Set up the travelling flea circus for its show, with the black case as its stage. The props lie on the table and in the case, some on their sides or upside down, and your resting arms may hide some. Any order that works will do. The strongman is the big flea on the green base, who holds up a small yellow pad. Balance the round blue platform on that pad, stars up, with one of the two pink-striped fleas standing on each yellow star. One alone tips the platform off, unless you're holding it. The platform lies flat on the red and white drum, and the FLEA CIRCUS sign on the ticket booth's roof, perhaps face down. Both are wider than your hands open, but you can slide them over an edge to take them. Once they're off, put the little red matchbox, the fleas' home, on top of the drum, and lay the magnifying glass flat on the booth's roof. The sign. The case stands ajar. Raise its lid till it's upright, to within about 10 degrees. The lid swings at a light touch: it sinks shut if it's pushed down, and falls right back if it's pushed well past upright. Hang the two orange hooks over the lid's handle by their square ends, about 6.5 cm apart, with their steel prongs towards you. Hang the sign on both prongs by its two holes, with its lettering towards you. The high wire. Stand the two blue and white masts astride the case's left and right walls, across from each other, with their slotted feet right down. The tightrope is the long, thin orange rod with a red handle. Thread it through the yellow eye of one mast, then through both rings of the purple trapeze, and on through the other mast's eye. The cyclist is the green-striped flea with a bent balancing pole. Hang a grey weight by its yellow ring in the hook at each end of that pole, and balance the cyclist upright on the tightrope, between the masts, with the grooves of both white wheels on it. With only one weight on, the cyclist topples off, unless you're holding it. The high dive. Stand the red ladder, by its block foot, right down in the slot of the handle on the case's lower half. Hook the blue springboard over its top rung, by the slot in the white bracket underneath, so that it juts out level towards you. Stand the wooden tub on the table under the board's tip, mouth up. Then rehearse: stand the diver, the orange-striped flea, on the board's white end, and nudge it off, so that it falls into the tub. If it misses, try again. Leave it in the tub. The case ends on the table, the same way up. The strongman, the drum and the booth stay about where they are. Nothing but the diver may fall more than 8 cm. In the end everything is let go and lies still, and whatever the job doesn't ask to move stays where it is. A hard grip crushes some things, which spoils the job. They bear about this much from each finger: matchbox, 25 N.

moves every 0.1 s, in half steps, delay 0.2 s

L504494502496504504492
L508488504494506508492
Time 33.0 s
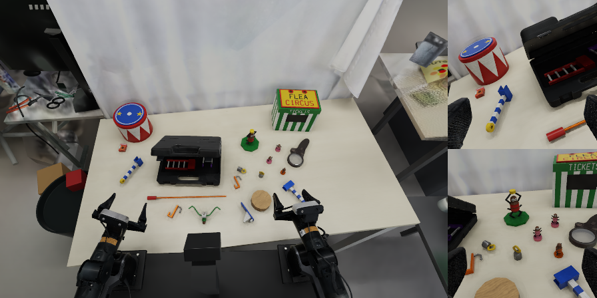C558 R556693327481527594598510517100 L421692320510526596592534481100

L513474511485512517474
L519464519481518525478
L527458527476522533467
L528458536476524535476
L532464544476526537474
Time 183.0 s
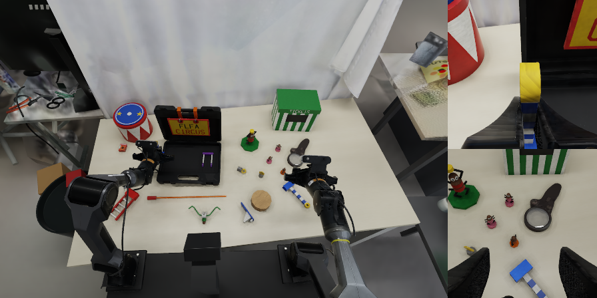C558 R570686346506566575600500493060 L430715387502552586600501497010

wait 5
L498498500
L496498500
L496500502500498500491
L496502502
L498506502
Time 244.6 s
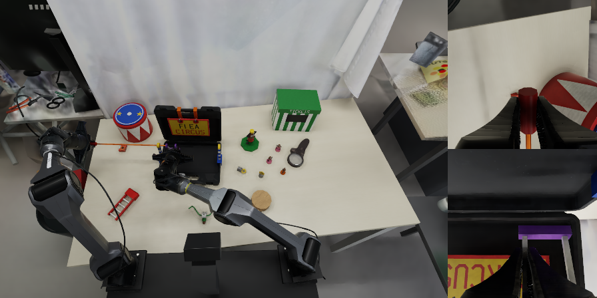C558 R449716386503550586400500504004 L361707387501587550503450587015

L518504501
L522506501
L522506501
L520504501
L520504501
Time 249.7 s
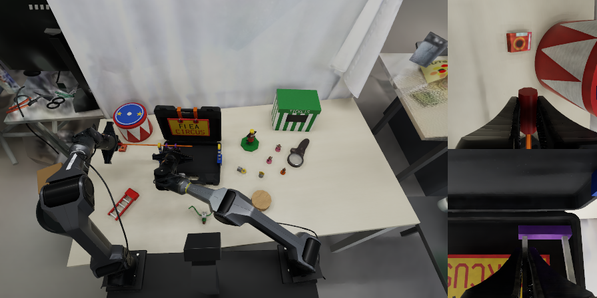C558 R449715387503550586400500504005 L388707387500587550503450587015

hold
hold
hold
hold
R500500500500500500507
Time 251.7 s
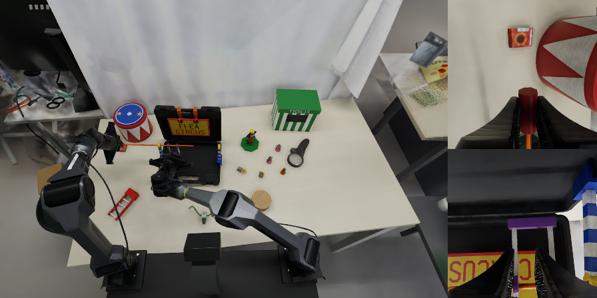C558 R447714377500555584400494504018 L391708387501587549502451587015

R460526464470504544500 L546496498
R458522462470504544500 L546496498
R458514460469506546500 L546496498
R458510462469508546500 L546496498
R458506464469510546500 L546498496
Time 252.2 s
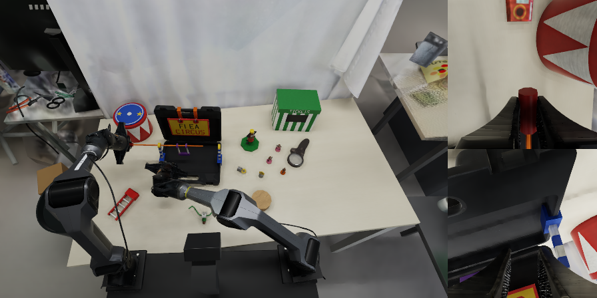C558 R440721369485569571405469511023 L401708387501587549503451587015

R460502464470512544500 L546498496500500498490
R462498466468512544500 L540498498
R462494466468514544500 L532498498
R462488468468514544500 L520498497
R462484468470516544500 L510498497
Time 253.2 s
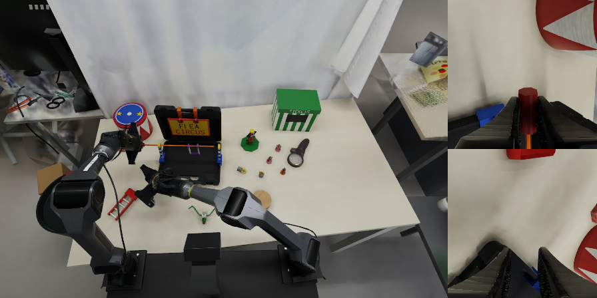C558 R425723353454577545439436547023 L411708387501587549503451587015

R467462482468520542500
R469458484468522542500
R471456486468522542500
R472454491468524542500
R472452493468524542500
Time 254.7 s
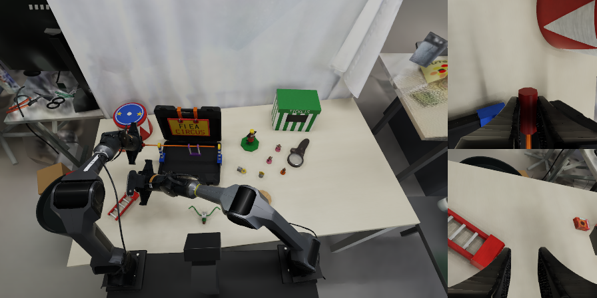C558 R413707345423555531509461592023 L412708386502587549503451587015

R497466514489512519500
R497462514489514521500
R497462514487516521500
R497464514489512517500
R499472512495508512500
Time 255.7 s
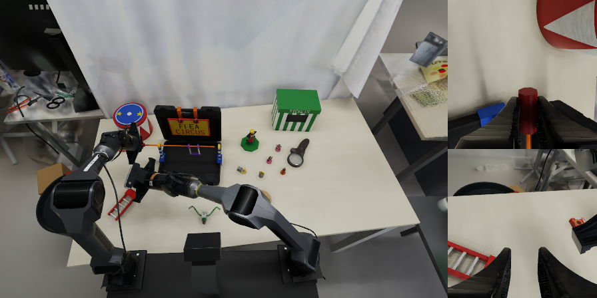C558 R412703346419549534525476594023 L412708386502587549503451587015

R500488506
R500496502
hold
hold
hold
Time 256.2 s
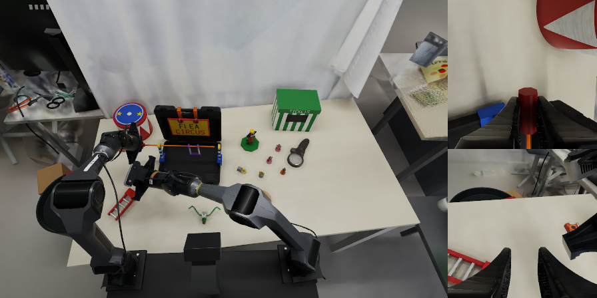C558 R412700347418546535526476593023 L412708386502587549503451587015

R502488506489508509500
R501478510479516521500
R505468516472522529500
R505464518470526532500
R509464523468528534500
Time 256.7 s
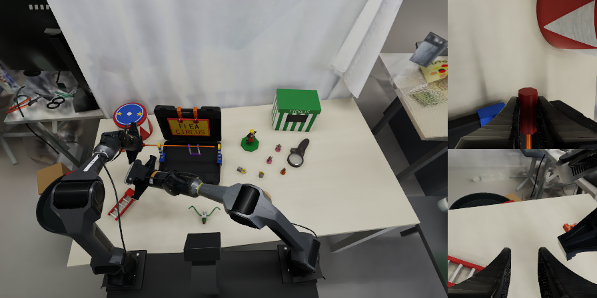C558 R412698348417543536532482593023 L412708386502587549503451587015

R511464523468528534500
R515468525470528532500
R517470527470528532500
R520472529468528532500
R522474529468528532500
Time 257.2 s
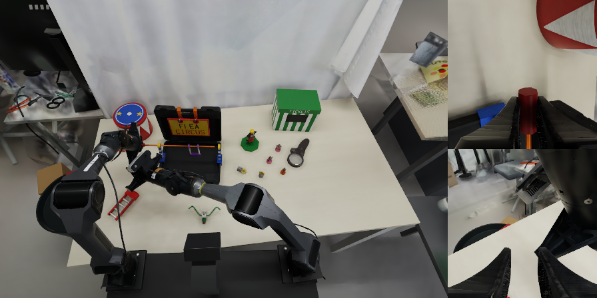C558 R414691353417532545550510586023 L412708386502587549503451587015

R526476531470528532500
R530478534470530532500
R534480534470530532500
R536482534470530532500
R538486534470530530500
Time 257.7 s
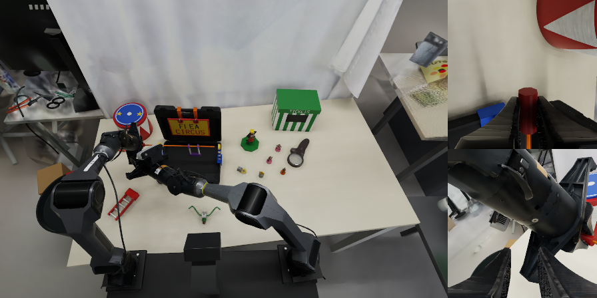C558 R419685359421523557561539569023 L412708386502587549503451587015

R540488534472530531500
R544492534472532531500
R548494535472532531500
R552496535472532531500
R554500533474534531500
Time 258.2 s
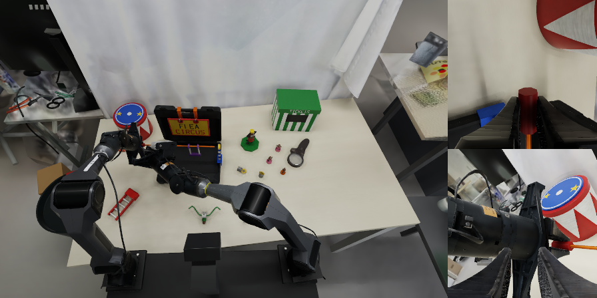C558 R427682366430518569562564545023 L412708386502587549503451587015

R556502531474534531500
R559506529474534529500
R561510527474534529500
R563510525476536529500
R565514524476536529500
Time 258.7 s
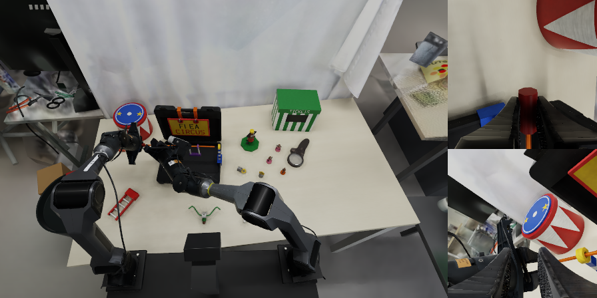C558 R438681372445518582554582518023 L412708386502587549503451587015

R567516522477536527500
R569520518479536527500
R573522516479538527500
R575524512479538525500
R576526508479538525500
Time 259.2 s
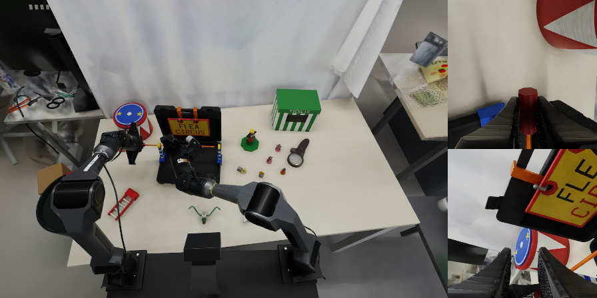C558 R452682377464521591537593493023 L412708386502587549503451587015

R578528504481540525500
R578530502481540525500
R578536496481540523500
R576540494481538521500
R558554493485530515500
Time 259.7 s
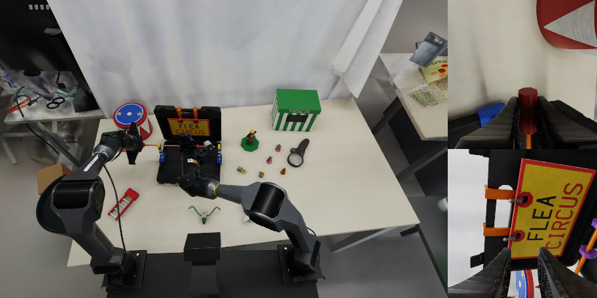C558 R468685379487528595514596474023 L412708386502587549503451587015

R538564494489520509500
R520564495494512506500
R510558497494506502500
R504554498
R500546498
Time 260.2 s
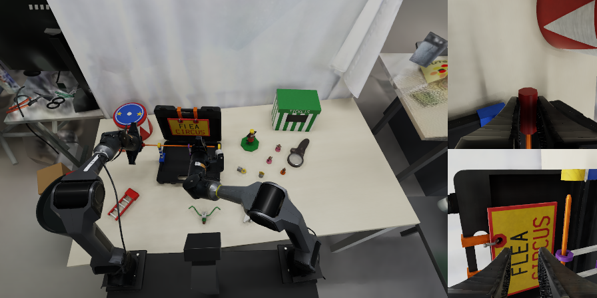C558 R478693377501534594498594466023 L412708386502587549503451587015

R498542500
R496538500498498494500
R496536500498498494500
R496536500498498494500
R496536500
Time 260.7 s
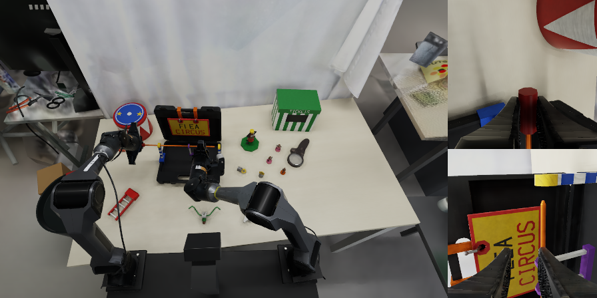C558 R479699377503535594496594465023 L412708386502587549503451587015

R498530500498498494500
R498526498498498496500
R498522498498496496500
R498520498498496494500
R496518500498496494500
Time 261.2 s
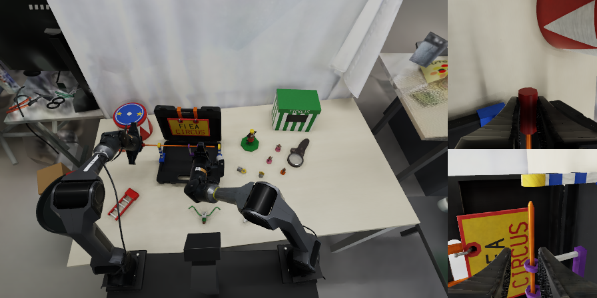C558 R479702377503535594496594465023 L412708386502587549503451587015

R496518500498498494500
R496518500498498494500
R496516500498498494500
R496512500
R496506500
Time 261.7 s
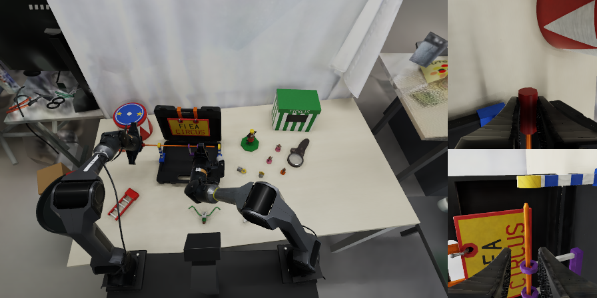C558 R479703377503535594497594465023 L412708386502587549503451587015

hold
hold
hold
hold
hold
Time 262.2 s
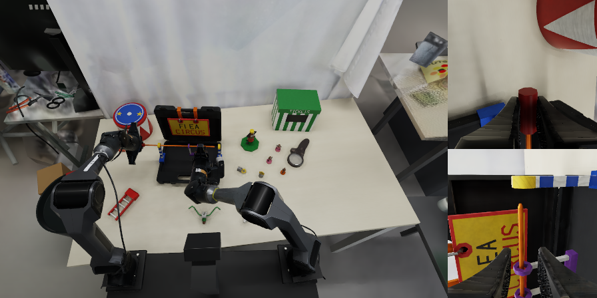C558 R479705377503535594499594465023 L412708386502587549503451587015

hold
R498500504
R500502508
R499504516
R501506524
R501506522
R501506520
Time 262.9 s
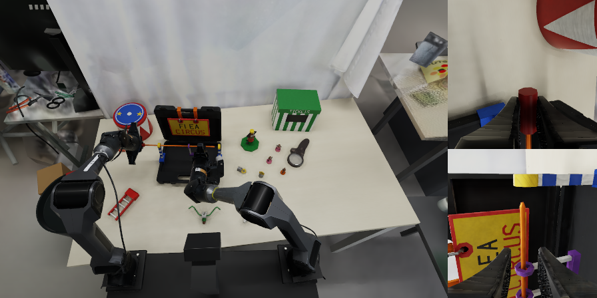C558 R479705379503534594499594466023 L412708386502587549503451587015

R499506518
R499508518498500498500
R499506516
R499506514
R501506514
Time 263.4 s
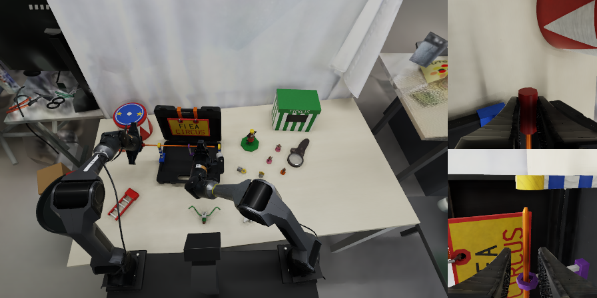C558 R479705383504534594500594466023 L412708386502587549503451587015

R499506510
R500504506
R498504502
R500504502
R500504502498498502495
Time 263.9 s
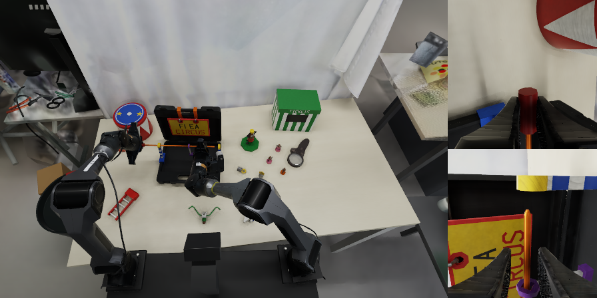C558 R479706384504534594501594466023 L412708386502587549503451587015

R500502502498498502495
R500502502498500502492
R502502500498500500492
R500500500500500500493
R500500500500500500495
R502500500500500500495
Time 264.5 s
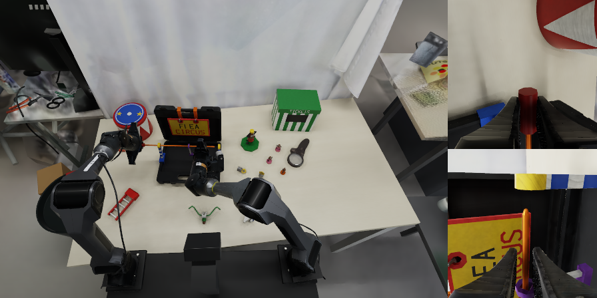C558 R479706385504535594501594465012 L412708386502587549503451587015

R502500500500500500495
R500500500500500500495
hold
hold
R502500500500500500506
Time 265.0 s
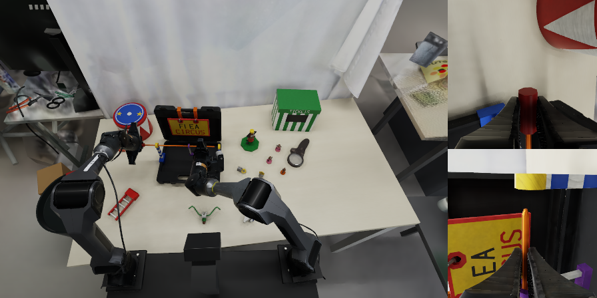C558 R479706385504535594501594465005 L412708386502587549503451587015

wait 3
L500500500500500500514
hold
hold
L500500500500500500491
L500500500500500500490
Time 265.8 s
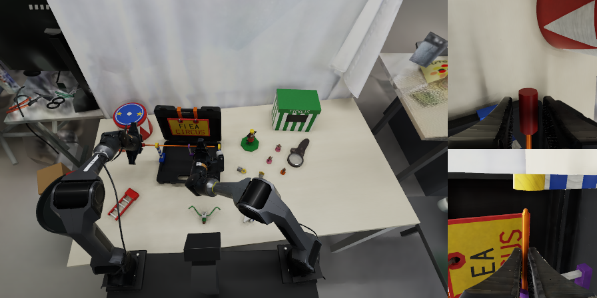C558 R479707385503535593501593464005 L412708386502587549503451587027

L500500500500500500495
hold
hold
hold
L500500500500500500511
L500500500500500500511
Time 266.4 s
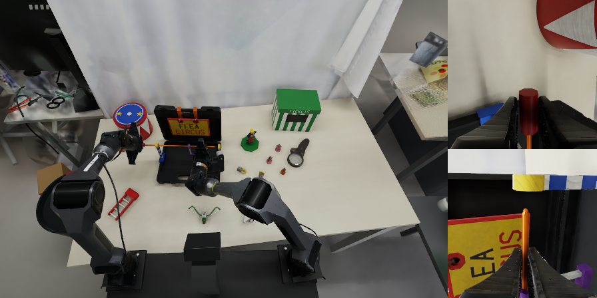C558 R479707385503536593501593464005 L412708386502587549503451587018

L500500500500500500505
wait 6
R502500500 L500498498
R506502502500500502500 L498494496
R508506504500498504500 L498490494
R510506505 L499488490
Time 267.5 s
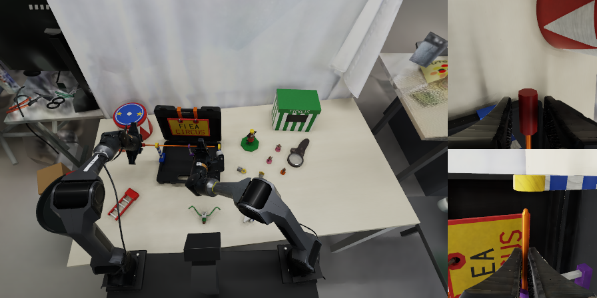C558 R479707385503535593501594465005 L412708386502587549503451587028

R508508502 L499486488
R506508502 L499490490
R506506500 L501490488
R506506500 L499490488
R506504500 L499490488
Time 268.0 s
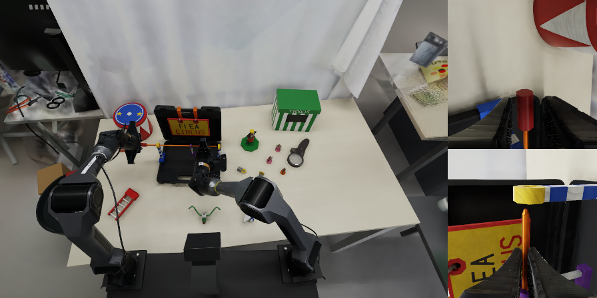C558 R481707385502535594500594465005 L412704385502587550503450587028

R506504500 L499490488
R508506500 L499490488
R508506500 L497492488
R508506500 L497492488
R510504501 L497490488
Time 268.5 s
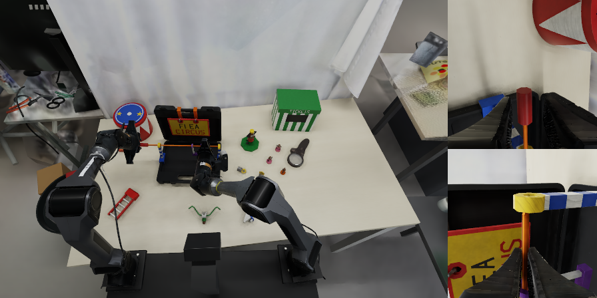C558 R483707385502535594501594465005 L412701384502587550503450587028

R508504500 L497492488
R512504501 L497496490
R514504499 L494496492
R516504499 L494500494
R516504499 L494502494
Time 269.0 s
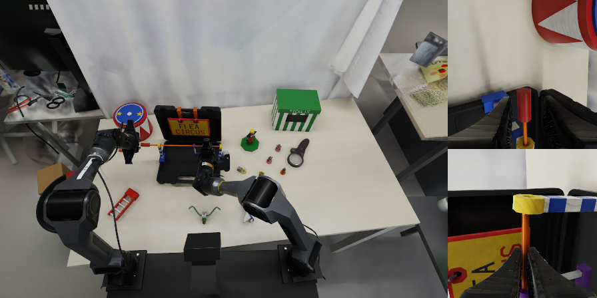C558 R485707385502535594500594465005 L412699382502587550504450586028

R510504501 L494502496
R510504501 L494502496
R514504501 L494504496
R514504501 L496504496
R518504501 L496504496
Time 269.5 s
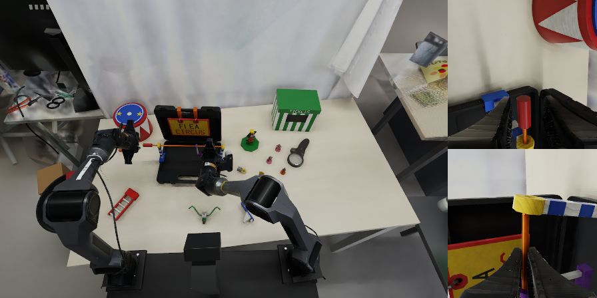C558 R487707385501535594500594465005 L412699382502587550503450587028

R524504501 L498504498
R522504501
R520500501
R518500501
R514498501
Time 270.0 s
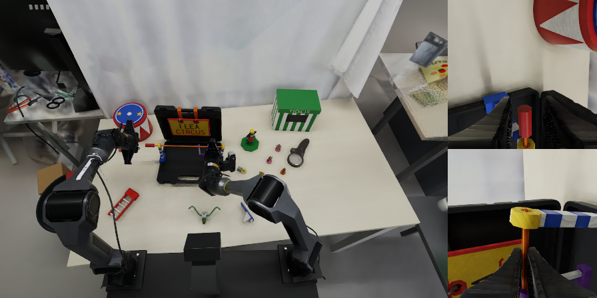C558 R489707385501536593500593464005 L412699382502587550503450587028

R510500501
R506500500
R504500500
hold
hold
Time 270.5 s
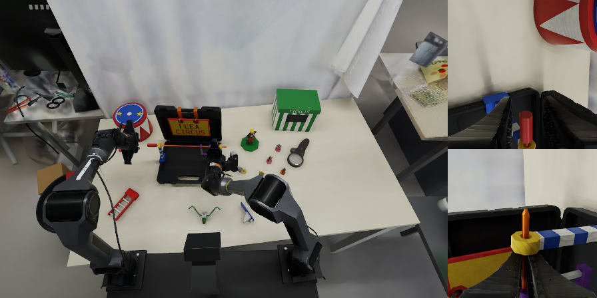C558 R491707385502536593500593464005 L412699381502587550503450587028

R500500500
R496500500
R492500500
R488500499
R486500499
R488500499
R490500499500500500514
R492500500
